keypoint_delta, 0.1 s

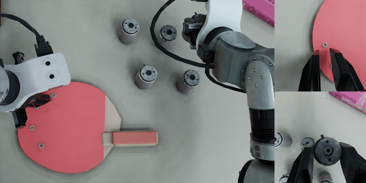R 202 626 280, -5 77 63, 100 2 5, 32. L -34 701 171, 48 87 15, 31 0 -95, 13. Camera 733, 16 96 25, 99 -16 0

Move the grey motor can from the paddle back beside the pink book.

R519504518519501505510500497 L500500500501500496499500504
